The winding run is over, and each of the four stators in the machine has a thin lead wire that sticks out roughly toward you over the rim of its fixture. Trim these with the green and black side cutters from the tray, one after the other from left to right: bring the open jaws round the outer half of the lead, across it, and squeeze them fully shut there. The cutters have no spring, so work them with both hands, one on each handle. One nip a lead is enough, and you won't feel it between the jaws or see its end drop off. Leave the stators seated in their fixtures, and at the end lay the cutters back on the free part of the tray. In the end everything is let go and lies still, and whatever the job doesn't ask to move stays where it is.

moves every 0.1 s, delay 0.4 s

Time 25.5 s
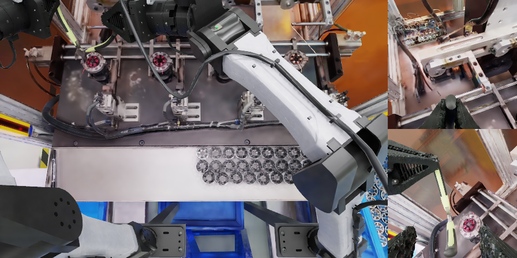C577 R458594329408528528539559570056 L430594340526554580594505466010

R478539492497501499500
R482536493497501500500
R486530495497501500494
R488527495497501499494
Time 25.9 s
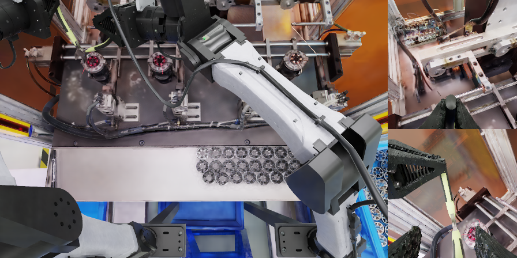C577 R451597327407524528537559572047 L430594340526554580594505466010

R492522496497501499494
R494519496497501498500
R497516497
R499515498
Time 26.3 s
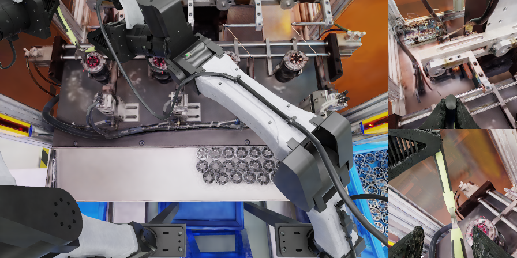C577 R445605325407524528537560571042 L430594340526554580594505466010

R500514498
R500514498
R500514497
R500514497498500498494
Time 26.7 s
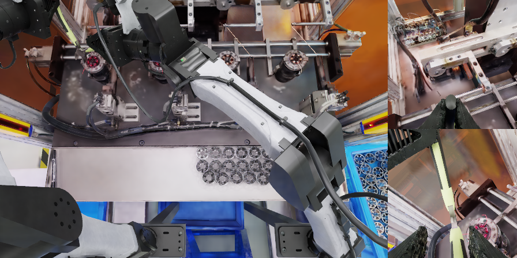C577 R443607325407524528537560571037 L430594340526554580594505466010

R500514497498500498494
R499510498
R499504499
hold
hold
